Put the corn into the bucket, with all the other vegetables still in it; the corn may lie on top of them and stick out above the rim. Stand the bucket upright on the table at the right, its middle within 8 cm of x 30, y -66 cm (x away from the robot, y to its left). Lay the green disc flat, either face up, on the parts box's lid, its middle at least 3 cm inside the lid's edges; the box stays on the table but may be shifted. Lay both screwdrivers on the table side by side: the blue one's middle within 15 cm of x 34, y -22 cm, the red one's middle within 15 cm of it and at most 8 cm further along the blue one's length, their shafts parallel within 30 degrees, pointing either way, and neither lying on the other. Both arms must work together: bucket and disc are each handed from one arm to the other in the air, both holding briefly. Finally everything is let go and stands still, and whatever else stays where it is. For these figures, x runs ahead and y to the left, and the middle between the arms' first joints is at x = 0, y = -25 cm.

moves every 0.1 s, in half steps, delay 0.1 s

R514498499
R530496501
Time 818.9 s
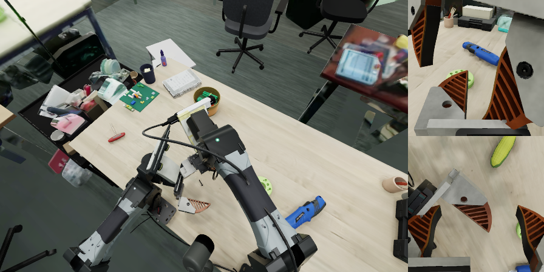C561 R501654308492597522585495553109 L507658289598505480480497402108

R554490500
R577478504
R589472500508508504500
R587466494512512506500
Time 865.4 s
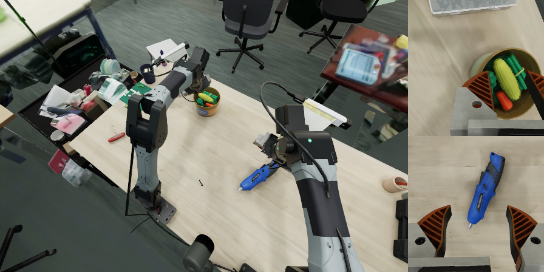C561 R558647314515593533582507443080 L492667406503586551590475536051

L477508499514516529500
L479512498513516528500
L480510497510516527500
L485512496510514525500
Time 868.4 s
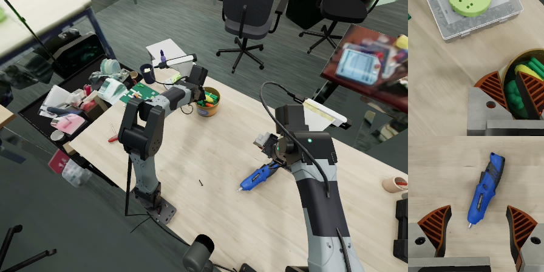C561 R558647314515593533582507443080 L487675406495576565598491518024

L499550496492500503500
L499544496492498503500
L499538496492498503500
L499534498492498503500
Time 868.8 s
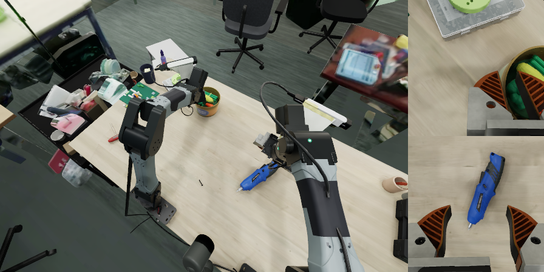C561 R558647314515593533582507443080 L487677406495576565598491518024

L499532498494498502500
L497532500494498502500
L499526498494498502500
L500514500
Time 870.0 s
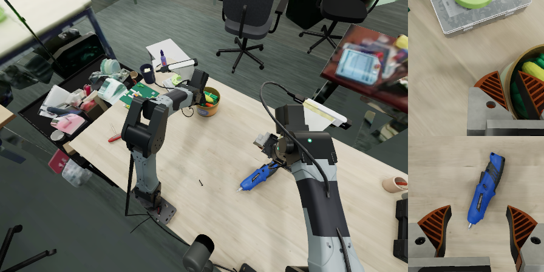C561 R558647314515593533582507443080 L487681406493577563598493520024

L503504498
L503502498
L503502498
hold
R500500500500500500460 L503502498499502498476
R500500500500500500460 L503502498499502498476
R500500500500500500464 L502502499499502498494
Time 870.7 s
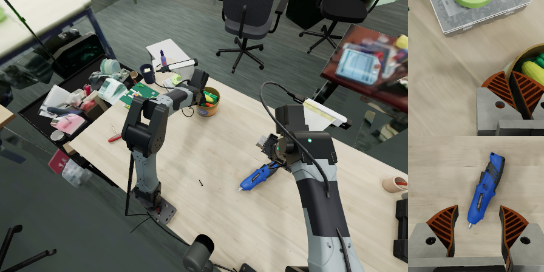C561 R558647314515593533582507443050 L487681406493577563598493520006

R500500500500500500482
R500500500500500500491
hold
L499482498
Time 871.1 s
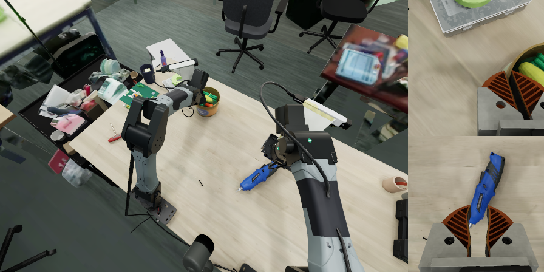C561 R558647314515593533582507443023 L487681406493577563598493520005

L499466498
L511442485502512499496
L523424471506520498496
L523424474508520497496
L534418465512524496496
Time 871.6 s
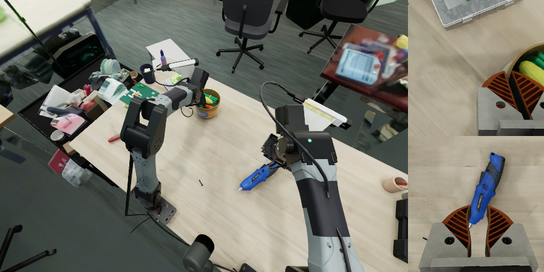C561 R558647314515593533582507443023 L488680402495581558599495515005

L537410459516524496496
L537404446518524494496
L542402445520526493496
L541408444520526493496
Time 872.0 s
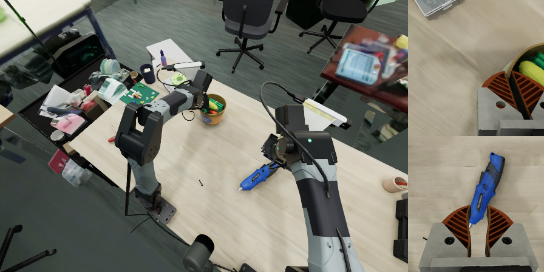C561 R558647314515593533582507443023 L495676393504582557600494501005

L538418440518526494496
R498500504 L539424438515524494496
R496500505 L539426438515524494496
R491498511 L540426439517524493496
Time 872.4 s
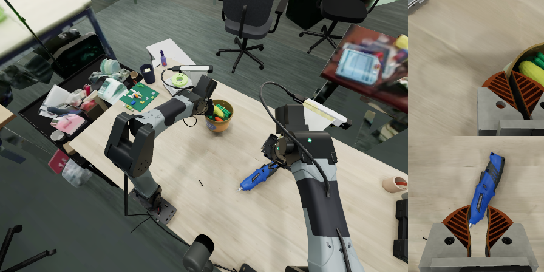C561 R558647314516593533582507442023 L502671382513582556599494486005

R488494518 L540428439517524493496
R481488528 L537430439516524491496
R473480534506500501500 L537432439516524491496
R470476537508498501500 L537434439516524491496
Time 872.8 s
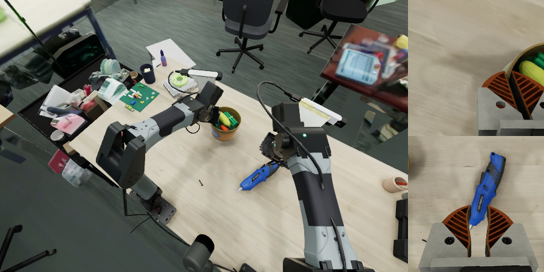C561 R557649316516594530581505442023 L509668370522581554596493472005

R470476537507500500500 L539436438516524491496
R471478535 L538440436515524489496
R471478535 L534442441513522491496
R480480527 L522446459513516491496
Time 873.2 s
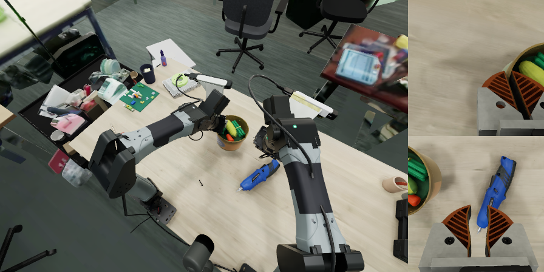C561 R553649321516594531582505442023 L516665358530581550590493457005

R485480521506500501500 L519448469513512491496
R487480517506500501500 L516450474513510491496
R486480515506500501500 L514450475512510489496
R485482513 L511450477513508488496
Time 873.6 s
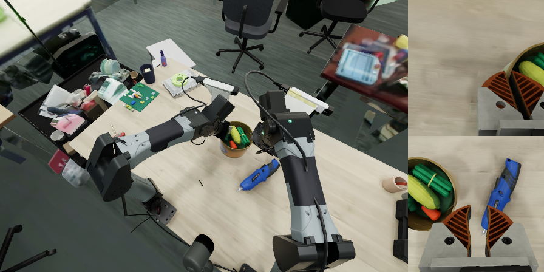C561 R551648324516594531581505442023 L520664352535581547586493449005

R487482512 L507450483513506488496
R488482511 L505452489512502489496
R490482510 L505452494512502489496
R489482508 L504452492512502489496
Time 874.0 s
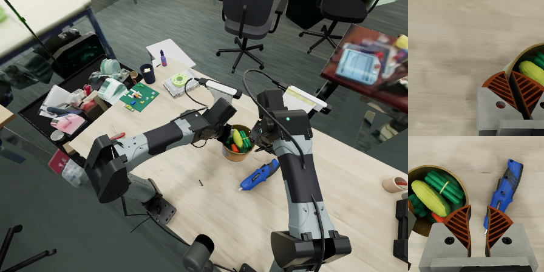C561 R550648325516594531581506442023 L522664348537581546584493446005

R489484508 L507450490513502488496
R489484508 L507450490513504488496
R490484507 L503450493512502489496
R490484507 L500452500512500489496
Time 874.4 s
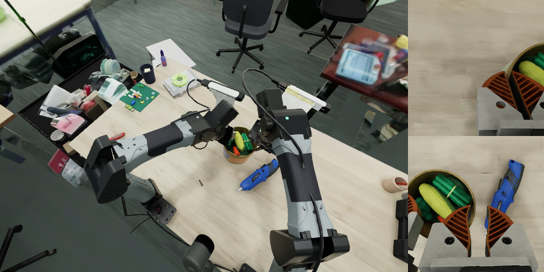C561 R550648326516594531581506442023 L524663346538581545582493443005

R492484506 L500452503512498489496
R491484504 L501452504513498488496
R492486503 L499450506513498488496
R497490502 L497450507513498488496
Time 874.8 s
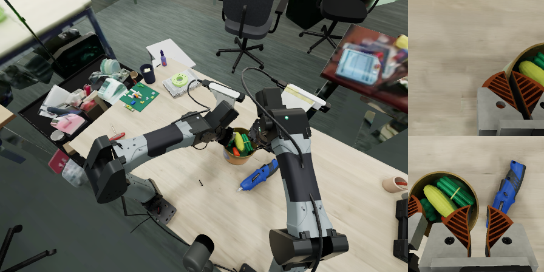C561 R549647326516593532581506442023 L524663345538581545582493443005

R498494501 L497458507512498489496
L500472507508498494496
L496492505
L498500504
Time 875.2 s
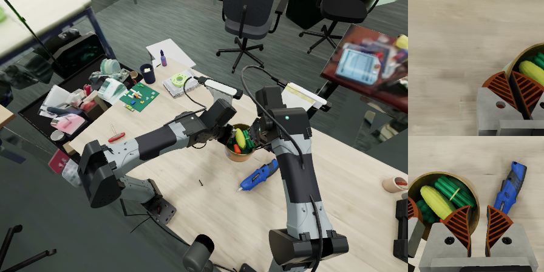C561 R549646326516593534581507442023 L524657346542577548581491443005

hold
hold
hold
hold
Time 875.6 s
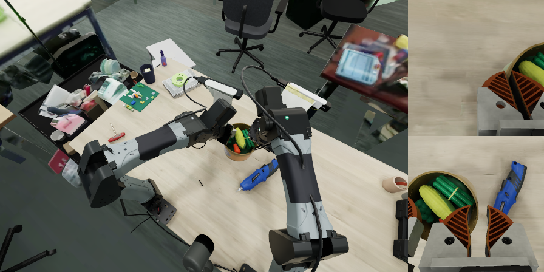C561 R549646326516593533581507442023 L523657346542577549582492443005

R497512500502500499500
R494520499502500496500
R493532493
R495522489502500496500
R498508487508500497500
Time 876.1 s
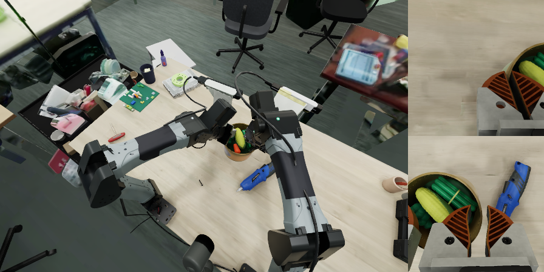C561 R547653328517593532582504443023 L523657346542577549582492443005

R501494487510502497500
R501486484509502499500
R503480488509502499500
R505486489507500500500
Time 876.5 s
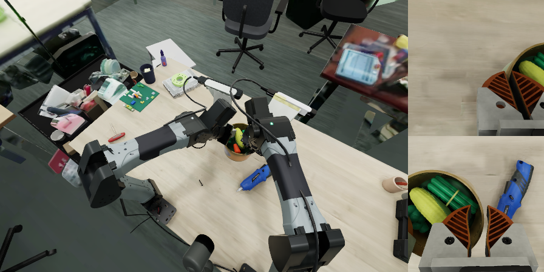C561 R547657328518593532582504443023 L523657346542577549582492443005

R503488490507500500500
R502492489507500500500
R502488489507500500500
R502486486
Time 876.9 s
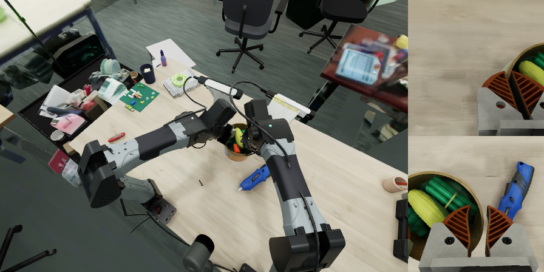C561 R547659328519592533582504442023 L523657346542577549582492443005

R502484486
R502484489
R502484489
R502484489
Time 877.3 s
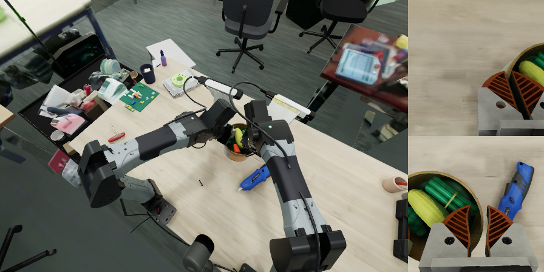C561 R547659327519592534582504442023 L523657346542577549582492443005

R501484492
R499486496
R500490500
hold
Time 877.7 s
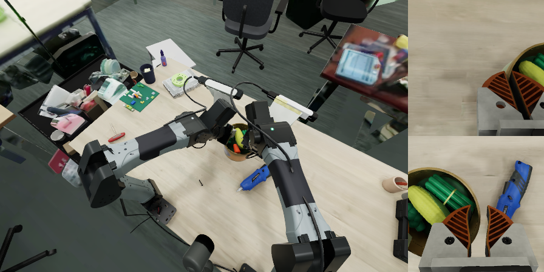C561 R547657326519592535582505442023 L523657346542577549582492443005

hold
R500502500500500500477
R500502500500500500477
R500502500498500501494
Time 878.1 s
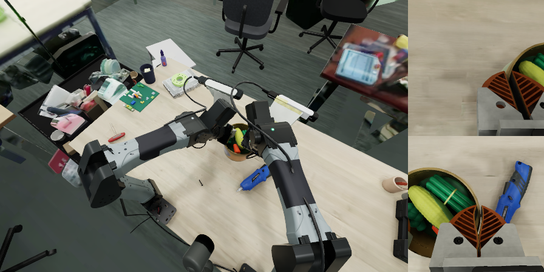C561 R547656326519592535581505442005 L523657346541577549582492443005

hold
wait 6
L500498500500500500516
L501498502502500499516
R498498504 L500498503502498499512
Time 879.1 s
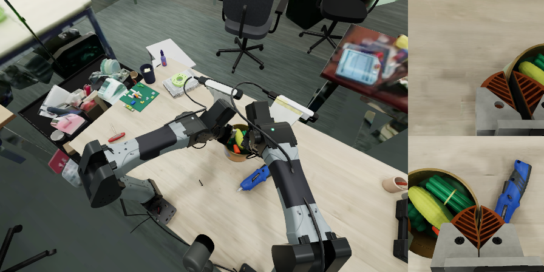C561 R547657325519592534581505442004 L524658346542577549582492443014

R500496510
R500496510 L497482500
R501496509 L497462500
R500498507 L488436504500496500500
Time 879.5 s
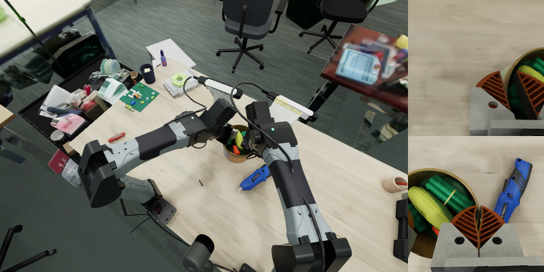C561 R547657325518592534582505443004 L524656346542577548582491443019

R502502506 L477420506498494501500
R501502504 L480442507500494500500
R510496493 L462466512496488498500
R518488484 L434494511491484501500
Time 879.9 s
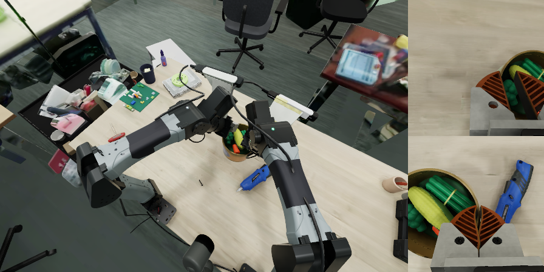C561 R547656326518592535582506443004 L522646346541577548583491445019

R537484466502504499497 L415500512488480501500
R556478445 L413496509490480497500
R571476427500506500497 L411506503489480498500
R570470423503506500497 L411522500487480502500
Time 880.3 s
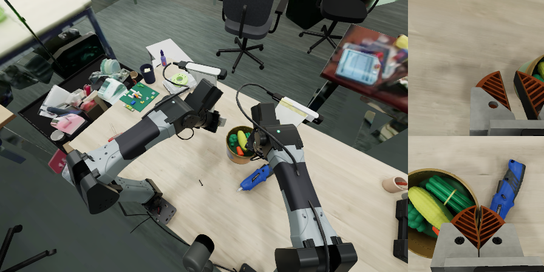C561 R552656323519592534581505441004 L509644349535580549589488455020

R564476424 L409536497484482504500
R561486424501502502497 L412540497482482506500
R560494425 L410540495482484506500
R558496424498500501497 L415540495484486504500
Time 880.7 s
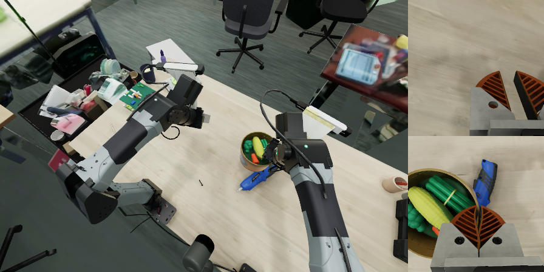C561 R564653313521592534578506437004 L494646351528583548594486469020

R557498425498500501497 L414540493484488504500
R554498424500500503497 L415542492484488504500
R555500426501500502497 L417542491484488504500
R552502425 L419542490484490504500
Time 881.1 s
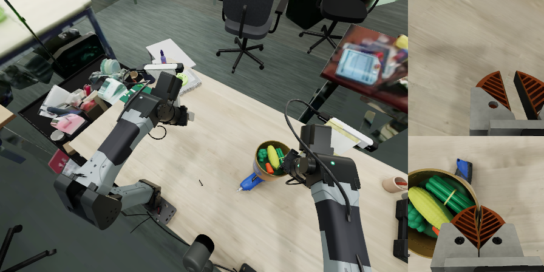C561 R575652303522592533575505435004 L480650353521587545597485483020

R550504425500498503497 L420542488482490503500
R550506425 L420542488482490503500
R549508428500498503497 L421546490481490504500
R546510427 L424550490481490504500
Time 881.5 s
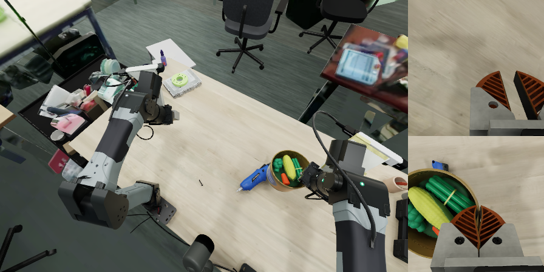C561 R586652292523592532573505432004 L465653354515589542599485496020

R543512430501496504497 L424554490478490504500
R541512431501496504497 L423554489478490504500
R541514434 L424554490480490502500
R538514436501494504497 L426552489480490502500
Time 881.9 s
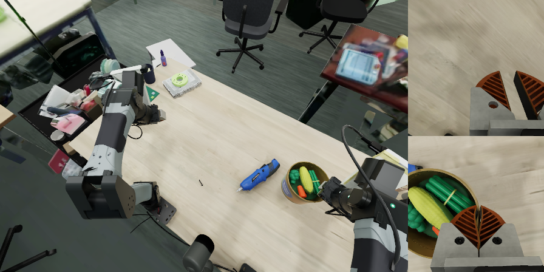C561 R598653282525592531570505429004 L451658356510592537599486509020

R538514436501494504497 L426552489478490501500
R536516437502494503497 L427550491480490500500
R536518437502494503497 L427548494480488500500
R536518440504494505497 L428540495483488500500
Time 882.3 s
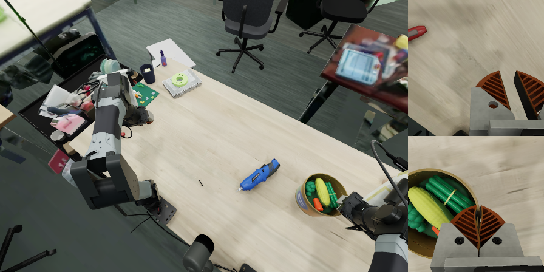C561 R609655271526592529568505426004 L438665356505596529597488521020

R535518443504494505497 L424536500486488501500
R535524445504494505497 L420530506488488504500
R534530448503492508497 L419530507488488504500
R535538450501492509497 L419532507489486505500
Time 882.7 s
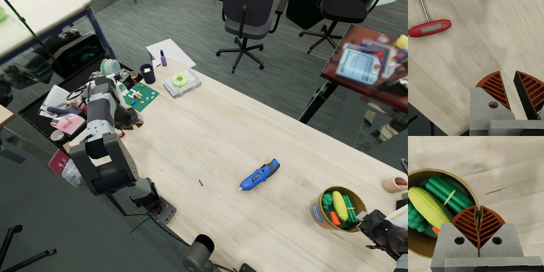C561 R619655260528591529565504424004 L426671356505598521594489532020

R537542452501494509497 L415536505487486507500
R539538455505494506497 L415536502486484505500
R539538455505494506497 L415540502485484506500
R532538459506494508497 L421538503486486505500
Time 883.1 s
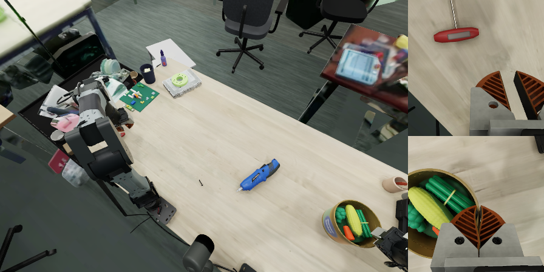C561 R628660250527592527564504423004 L413677358502599515590491542020

R518530477506492505497 L441528500489490505500
R513524488508494504497 L450526499492492506500
R510522493508494504497 L456524497492492506500
R506530491507496507497 L456524497491492504500
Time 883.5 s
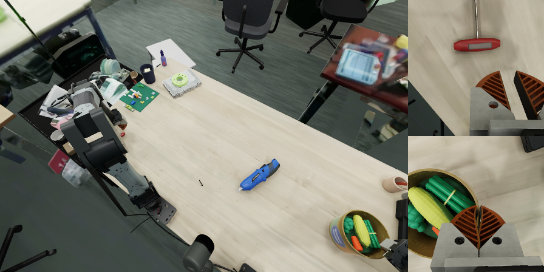C561 R634664244527593527563504423004 L405681359500599511588495548020

R504530492506496505497 L461524494491492504500
R499524496508496504497 L467520495492492503500
R490522500507496507497 L477514495495494504500
R484528502507496510497 L479514495495494504500
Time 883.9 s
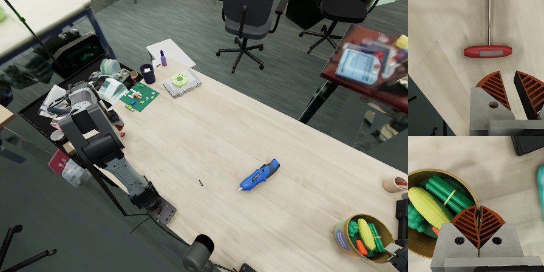C561 R638666242528592527563503423004 L401684359499600508586497551020

R482532503507498510497 L484518494494496502500
R482536503507498510497 L483522493494494502500
R480540502505498511497 L481524494494494502500
R478540501507498513497 L481520491494494502500
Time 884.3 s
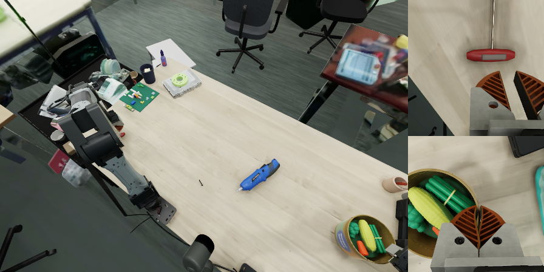C561 R639667242529592527564503423004 L399686360499600507585497552020

R477534502507498513497 L487518489494496502500
R477528502507498510497 L489512491494496502500
R476524505507498510497 L490510490494496502500
R475522506507498510497 L490510490496498501500
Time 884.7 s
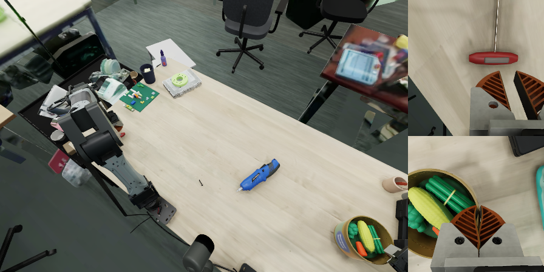C561 R640669241528592527563503423004 L398687360498600507585498553020

R475522506507498510497 L493510490
R475522506507498510497 L494508492
R479514505506498508497 L495506494
R489504505 L499504496
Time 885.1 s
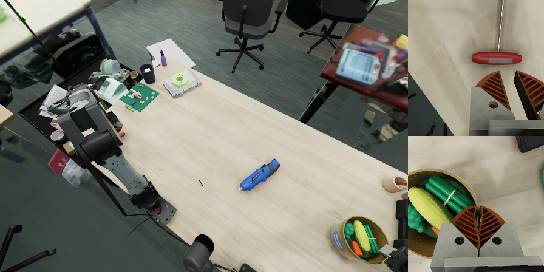C561 R638672241525593528563506423004 L397688359498600505584499554020

R495500504
R494500502
R496500498
hold
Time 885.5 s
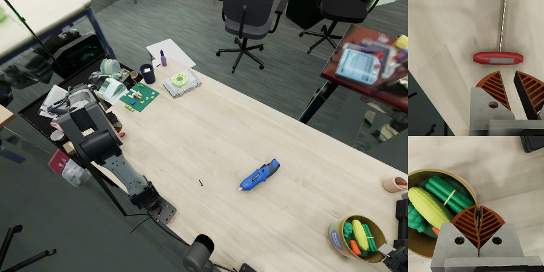C561 R637672242524592530564508424004 L397688359497600505584499555020

hold
hold
hold
R500500500 L500504500500500500540
R500502500 L500508500500500500540
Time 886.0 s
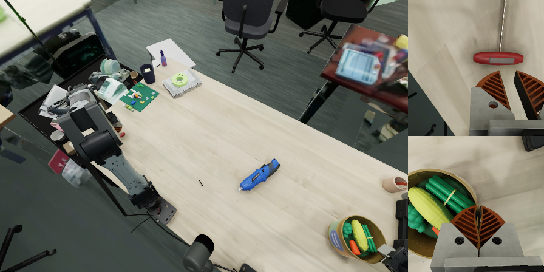C561 R637672242524592530564508424004 L397688359497600505584499555030

R500508500 L496516501499500498540
R502512499 L494524499497502500540
R504518499499500496497 L493536500496502498538
R506522501500500493497 L490540500496502498519
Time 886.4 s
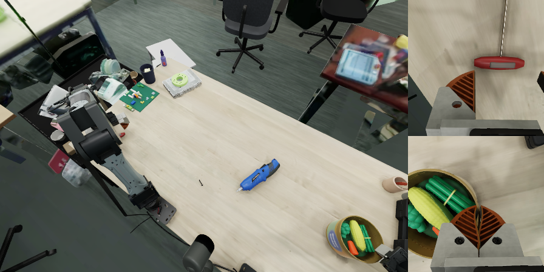C561 R636674242523593530564509423004 L396690360497600506584500555096

R503516500 L496532495496502498506
R503510500 L501532492
R506504501 L504530492
R508504501 L503532490
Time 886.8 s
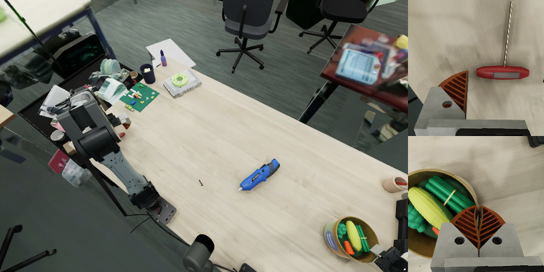C561 R636678242524592530564509424004 L394694361496600506584500554108

R504502499 L506528488495502496500
R506500501 L506524488495502496500
R506502501 L506524491
R506502501 L506526491
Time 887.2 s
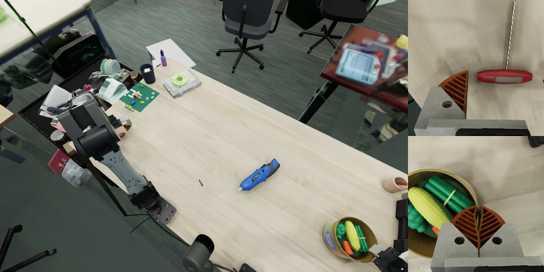C561 R636680242524592530564508424004 L394697361497600506584500554108

R506500501 L506524488
R506500501 L506522488
R506502501 L506520491
R506502501 L506516491
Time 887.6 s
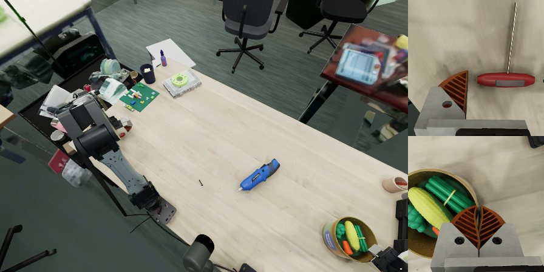C561 R636680242524592530564508424004 L394699361497600506584500554108

L507514490
L507512490
L507512490
L507512490
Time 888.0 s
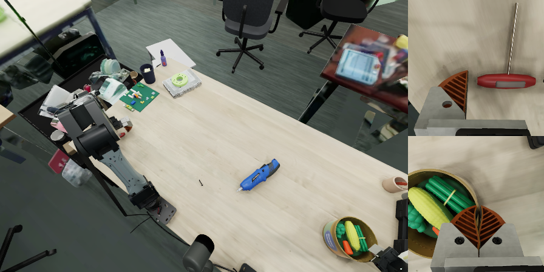C561 R636680242525592530564508424004 L394700361497600506584500554108

L504508492
L502504496
hold
hold
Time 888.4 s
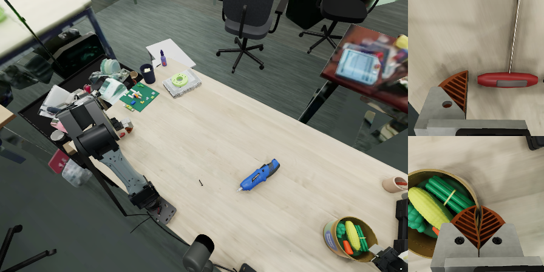C561 R637680242526592531564508424004 L395701360498600505585500553108

hold
R500502497498502501516 L502502499500500500460
R500502497498502501516 L500500500500500500460
R499500496498502501512 L500500500500500500460
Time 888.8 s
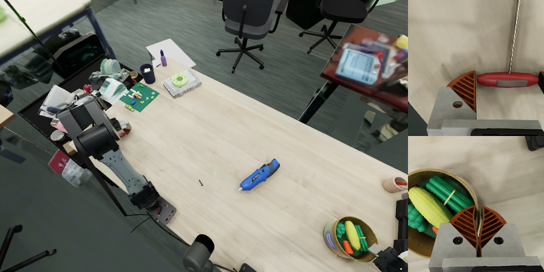C561 R637680242526592531564507424013 L395701360498600504585500553086

R499502496 L500500500500500500460
R499490498 L500500500500500500460
R499478498 L500498500500500500460
R500450500 L500480500
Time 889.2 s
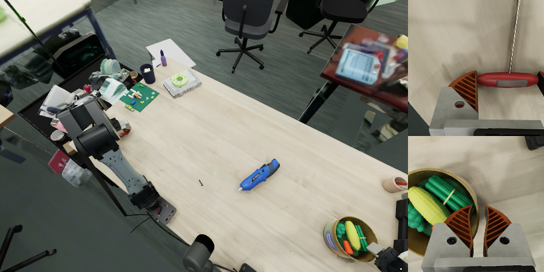C561 R636680241525592530564508423019 L395701360498600504585500553084

R511416502 L503462500
R525390504502500489500 L526448499503510500490
R527382503502500486500 L544434500505520504490
R522402504503500488500 L563432499509526506490
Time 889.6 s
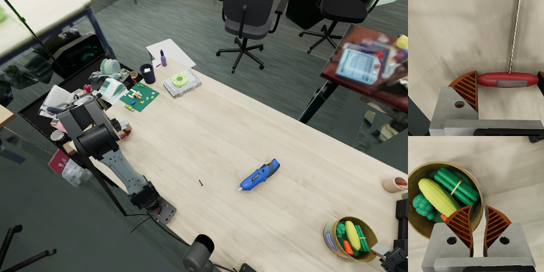C561 R634672241521593529563510423019 L397700357500600501585499552084

R518422504502500489500 L579438500509530506490
R514448505501500492500 L584452494508530504490
R512462503501500492500 L585462488507530503490
R511472502503500493500 L585464488506528501490
